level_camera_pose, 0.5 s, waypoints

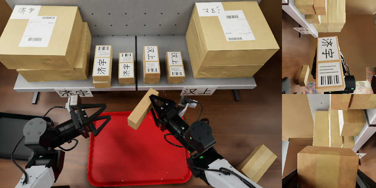R 44 545 251, -66 2 75, 1 100 -2, 57. L -110 539 208, 88 0 48, 0 -100 1, 93. Camera 784, 1 89 46, 100 -1 0
R511636313434502575501600498057 L473635302588500548500400501093

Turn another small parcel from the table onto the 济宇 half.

R511635312433501574500600499017
